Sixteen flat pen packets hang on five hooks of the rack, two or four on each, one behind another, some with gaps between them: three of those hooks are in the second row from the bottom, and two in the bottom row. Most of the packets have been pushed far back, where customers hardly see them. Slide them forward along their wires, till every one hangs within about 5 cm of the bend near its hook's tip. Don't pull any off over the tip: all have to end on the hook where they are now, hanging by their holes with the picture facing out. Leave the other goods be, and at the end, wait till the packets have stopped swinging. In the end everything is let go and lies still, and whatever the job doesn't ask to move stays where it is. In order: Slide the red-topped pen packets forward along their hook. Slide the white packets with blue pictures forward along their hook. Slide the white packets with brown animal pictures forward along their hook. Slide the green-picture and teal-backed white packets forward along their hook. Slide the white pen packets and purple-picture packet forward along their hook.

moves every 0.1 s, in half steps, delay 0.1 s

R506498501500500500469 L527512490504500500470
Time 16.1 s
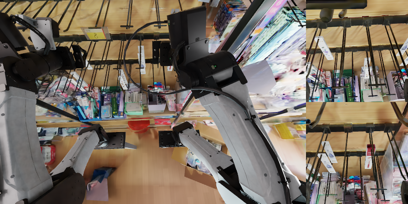C567 R517577335495553585600501505098 L426581333498556583600502501098

R512496501500500500469 L552522482506500501470
R514494499500498500486 L566526475510496501485
R510492499 L536506483512490501500
R508490499 L527516492508484501500
R510486497 L534526501508484501500
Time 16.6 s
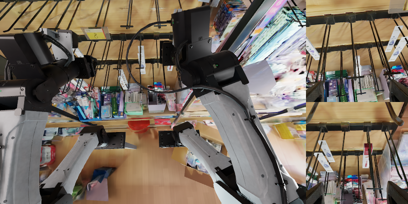C567 R519578335496554584600500504068 L439586329502553585600502496069

R514482497 L548542502508488499500
R514480497 L544538508510482499500
R514476497506498502500 L541536512510480499500
R514472497506498502500 L541538515508480501500
R508472497506498502500 L517526513506480501500
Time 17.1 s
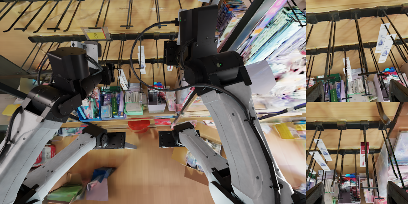C567 R523578336497556583600500503068 L454596330505550587600502493069

R508470497508496503500 L521528512506480501500
R510468497508496503500 L535526511510484501500
R514466497508498503500 L551540510508486501500
R506468497508496503500 L528530506506484502500
R500470496508496503500 L526528504508484501500
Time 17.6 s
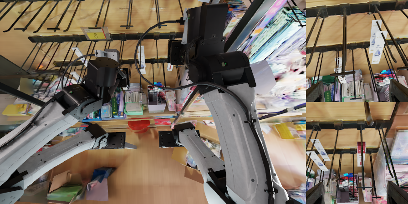C567 R526578336497556583600501503068 L465605332501550587600505497069

R498472496508496503500 L538528503510486499500
R498472496508498501500 L552538500510488501500
R500472496508500501500 L530528501508488501500
R500472498508500501500 L528530500510486501500
R500476498506500501500 L536528503514486499500
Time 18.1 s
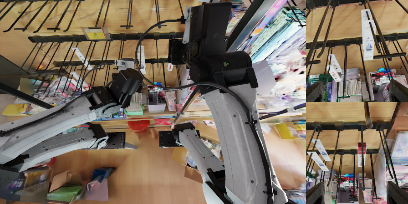C567 R526576335496555584600501505068 L474612332498546589600505499069

R500486498 L550544500512488501500
R500496500 L528532498508488503500
L528530500510488501500
L538532503514488497500
L550548502514488501500
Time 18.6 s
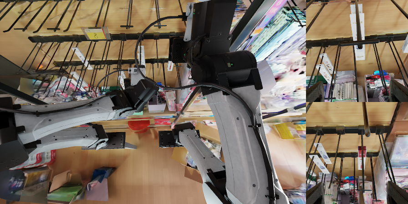C567 R526574335495553585600501505068 L486621332496542591600506502069

L528534500510488503500
L530528507512488501500
L543524514516488495500
L559536515518490498500
L543516512514492497500
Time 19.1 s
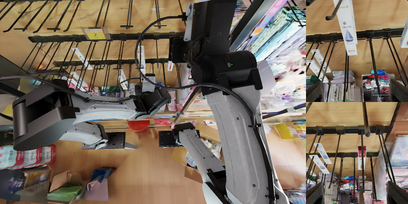C567 R526574335495553585600501505068 L494634333491539592599509506069

L544510520516492495500
L556510529519490494500
L567526534518492498500
L546516522514494501500
L548510524514496501500
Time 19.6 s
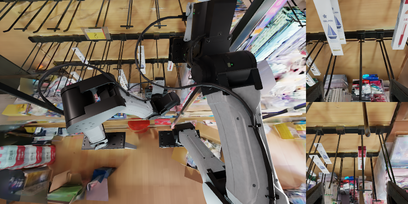C567 R526574335495553585600501505068 L503642337489533594599507509069

L561506533516498501500
L575516538518500504500
L550512526511498509500
L543510532513500511500
L554502545518502506500
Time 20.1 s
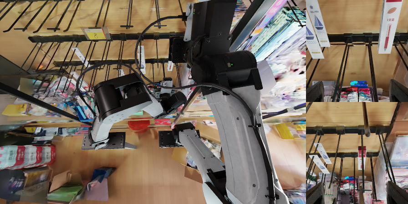C567 R526574335495553585600501505068 L514646343491525596600502509069

L564514556517504507500
L539516539509502517500
L528516551509502517500
L533512565513504509500
L538520575513506509500
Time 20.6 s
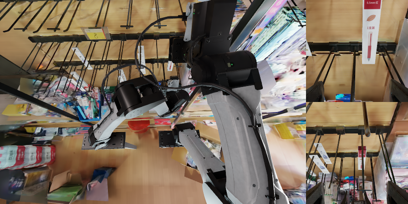C567 R526574335495553585600501505068 L524647352494514599600497506069

L525526556507506515500
L520518550503506514500
L518508548503506508500
L514504549504504502500
L510508545
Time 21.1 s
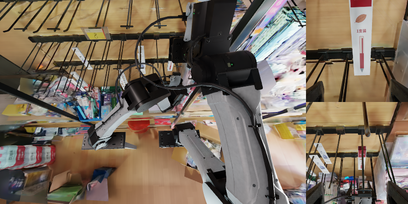C567 R526574335495553585600501505068 L527652362496511599600502504069

L509508537
L511504531
L510504529
L508506529504504502500
L506508529
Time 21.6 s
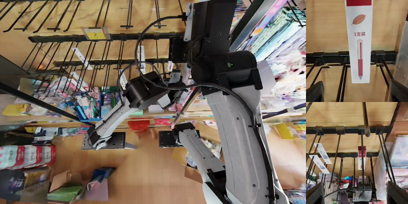C567 R526574335495553585600501505068 L528652367497510599600502503068

L506508527
L508504523
L509498517
L507500513
L505502510
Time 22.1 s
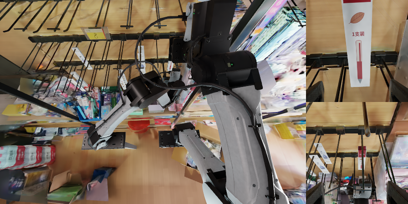C567 R526574335495553585600501505068 L528653369497510599600503502068

L505502510
L505502510
L501500508
L501498506
L502498504
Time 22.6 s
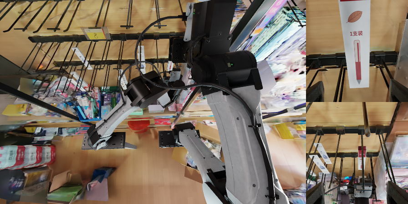C567 R526574335495553585600501505068 L528654370497510600600503502068

hold
hold
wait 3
L499506530
L501512558
L498518574
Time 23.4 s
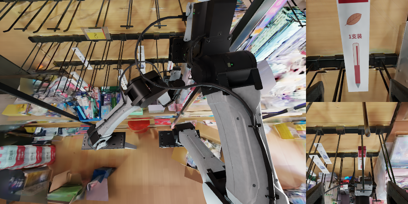C567 R526574335495553585600501505068 L529654374497508600600502503068

L497518556
L504512543
L509506537
L509504537
L503504532
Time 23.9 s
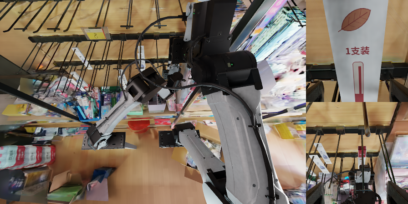C567 R526574335495553585600501505068 L528655385496508600600502504068

L502506526
L502508520
L505506516
L503508516
L503506516
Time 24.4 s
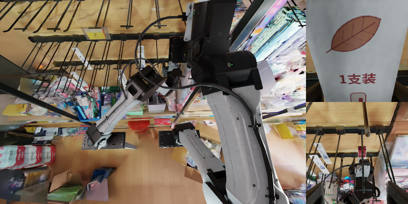C567 R526574335495553585600501505068 L528655390497508600600502503068

L500506518
L501506512
L502506504
L502508500
L502508498
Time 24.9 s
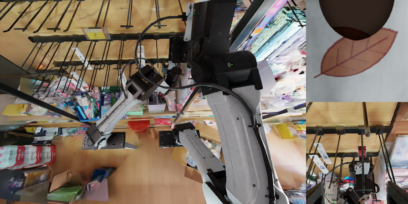C567 R526574335495553585600501505068 L528655393497508600600502503068

L502508498
L502508498
L502506498
L502504498
hold
hold
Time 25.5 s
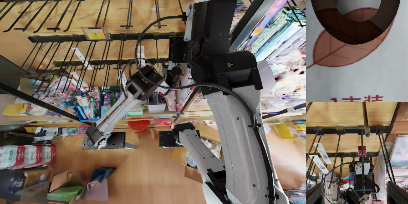C567 R526574335495553585600501505068 L528656393497509600600503503068

hold
L502500500500500500460
L502500500500500500460
L502500500500500500475
L502498500500500500490
L502498498500500500491
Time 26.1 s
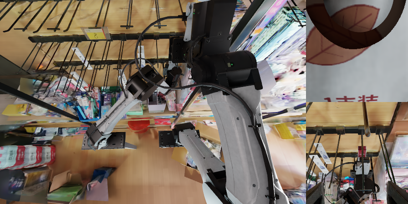C567 R526574335495553585600501505068 L528657393497510599600503503031

L500498498500500500491
L500494498
L500490496
L501488466
L499488438
L498488430
L501488418
L499488418
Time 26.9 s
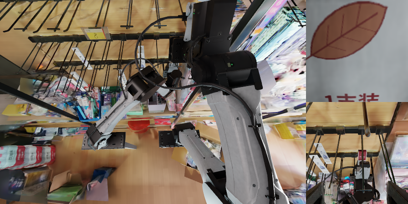C567 R526574335495553585600501505068 L528656385498509600600504501031

L497488421
L497488442
L496490450
L496488451
L498490450
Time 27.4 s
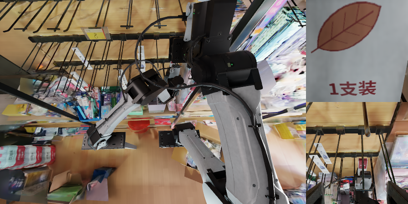C567 R526574335495553585600501505068 L528655375497509600600504502031

L498490454
L497490460
L497490462
L497490462
L497490462
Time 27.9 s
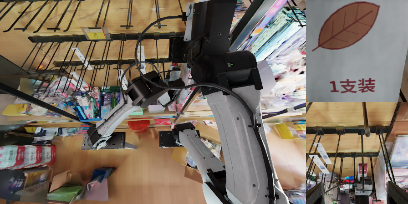C567 R526574335495553585600501505068 L528655371497509600600504503031

L499490464
L499490470
L498490476
L498492480
L498492480
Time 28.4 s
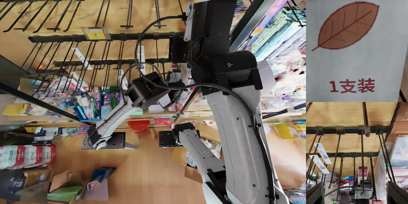C567 R526574335495553585600501505068 L528655368496509600600504503031

L498490480
L499492486
L499492494
L498492500
L498492502
